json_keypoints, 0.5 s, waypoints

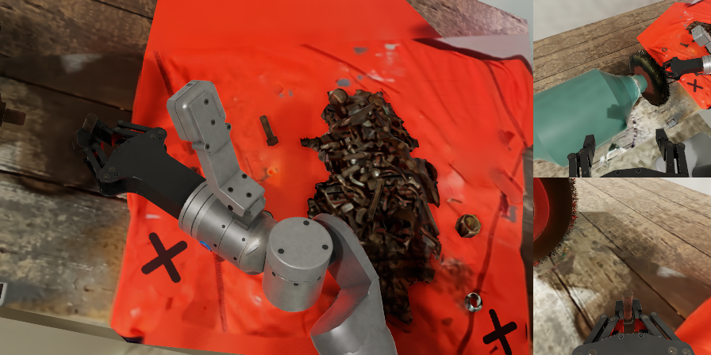R 462 188 46, 51 78 -36, 84 -55 -1, 11. L 256 433 298, 75 -32 -58, -38 -92 2, 72. Camera 76 237 727, 48 -30 -83, 9 -92 38
{"right": {"points": [400.6, 94.2, 89.6, 449.2, 196.2, 46.5, 474.8, 179.4, 46.3]}, "left": {"points": [166.4, 470.8, 368.4, 238.4, 390.0, 299.0, 273.6, 475.5, 297.5]}}

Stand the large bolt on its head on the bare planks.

{"right": {"points": [401.2, 93.9, 83.0, 452.6, 194.1, 40.0, 472.5, 181.0, 39.9]}}
